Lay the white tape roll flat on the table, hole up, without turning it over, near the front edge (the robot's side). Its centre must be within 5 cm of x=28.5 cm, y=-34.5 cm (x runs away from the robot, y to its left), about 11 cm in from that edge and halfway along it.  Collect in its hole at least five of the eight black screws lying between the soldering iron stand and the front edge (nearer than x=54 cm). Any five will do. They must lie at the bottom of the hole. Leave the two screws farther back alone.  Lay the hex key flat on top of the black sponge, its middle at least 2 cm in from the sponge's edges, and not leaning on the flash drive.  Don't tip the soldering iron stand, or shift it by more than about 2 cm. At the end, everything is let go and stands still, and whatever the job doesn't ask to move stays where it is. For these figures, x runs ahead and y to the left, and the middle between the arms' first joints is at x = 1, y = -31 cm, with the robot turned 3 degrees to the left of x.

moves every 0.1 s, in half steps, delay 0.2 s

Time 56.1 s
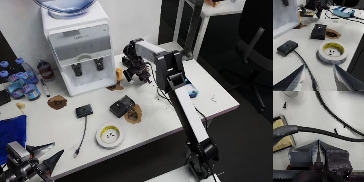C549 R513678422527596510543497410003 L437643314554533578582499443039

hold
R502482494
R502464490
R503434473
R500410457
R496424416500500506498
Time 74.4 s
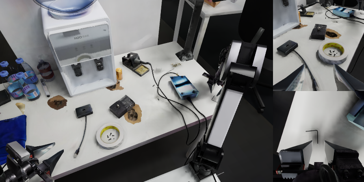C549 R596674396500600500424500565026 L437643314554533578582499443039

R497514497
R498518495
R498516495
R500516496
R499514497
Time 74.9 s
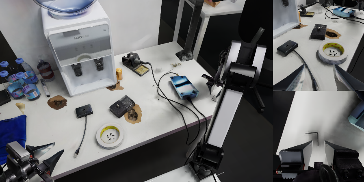C549 R595676395500600500424500565026 L437643314554533578582499443039

R500512500
R500512500
R498510499
R498510499
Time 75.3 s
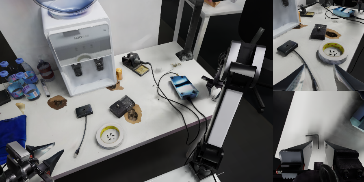C549 R595678395500600500424500565026 L437643314554533578582499443039

R499510502
R499510502
R500500500
hold
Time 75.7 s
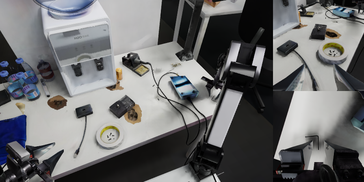C549 R595679394500600500424500565026 L437643314554533578582499443039

hold
hold
R498502499500500500473
R498502499500500500473
R500502500500500500486
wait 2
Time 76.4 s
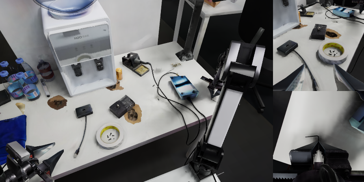C549 R595679395500600501424499565001 L437643314554533578582499443039

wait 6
R505482498
R508464497
R511430500
R514404503
R486394497502494501499
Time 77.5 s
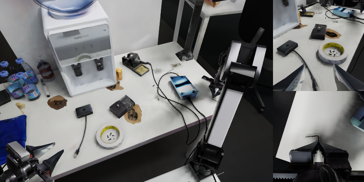C549 R597672395500600500424500565001 L437643314554533578582499443039

R458400487499490502499
R407432479499484502499
R374462476501480503499
R359482474503480503499
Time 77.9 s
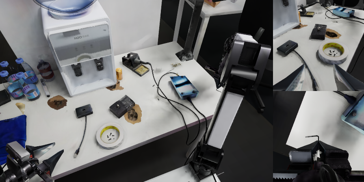C549 R591657393501600500421501561001 L437643314554533578582499443039

R362486478506482502499
R363486480507482503499
R361486481506482502499
R362488482506484502499
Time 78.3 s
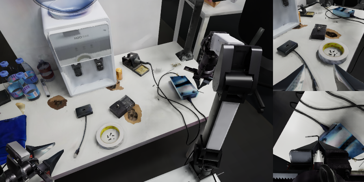C549 R563655388500600500412500548001 L437643314554533578582499443039

R362490482506484502499
R364494483506484502499
R363496485504486502499
R362498489504486502499
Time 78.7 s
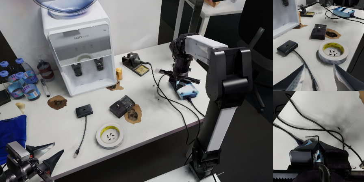C549 R534654383499600502406498534001 L437643314554533578582499443039

R361502490504488502499
R362504489504488502499
R363504491504488502499
R376510492502490501499
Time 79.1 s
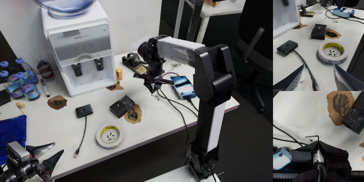C549 R511655381499600503403498524001 L437643314554533578582499443039

R388516495502490501499
R419534503
R439548512
R463550517
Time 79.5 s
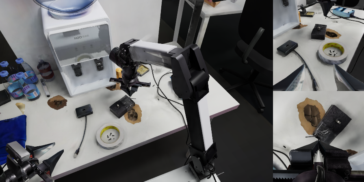C549 R489660380499600504401498516001 L437643314554533578582499443039

R473544519
R482530512
R488522508
R492510503
